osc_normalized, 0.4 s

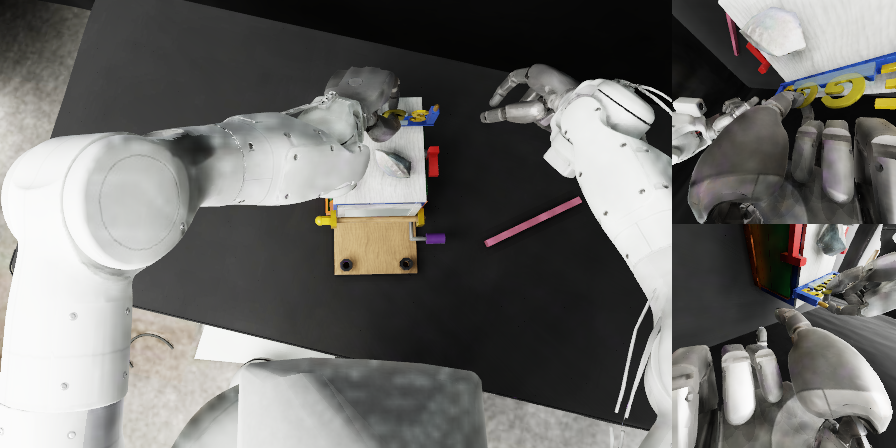R 606 -119 171, -19 55 -82, -84 33 42, 28, tips -46 -77 197, -43 -112 197, -24 -78 96, -5 -82 91, 16 -87 80. L 563 28 181, 13 -39 -91, 93 37 -3, 1, tips -38 89 189, -40 97 189, -25 77 99, -5 79 94, 14 83 85. Camera 245 48 1012, 15 4 -99, 24 -97 0

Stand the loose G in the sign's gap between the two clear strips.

[0.000, 0.000, 0.000, 0.000, 0.000, 0.000, 0.35, 0.000, 0.000, 0.000, 0.000, 0.000, 0.000, 0.000, 0.000, 0.000, 0.000, 0.000, 0.000, 0.000, 0.000, 0.000, 0.013, 0.006, 0.001, -0.001, -0.004, 0.002, 1.00, 0.000, 0.000, 0.000, 0.000, 0.000, 0.000, 0.000, 0.000, 0.000, 0.000, 0.000, 0.000, 0.000, 0.000, 0.000]
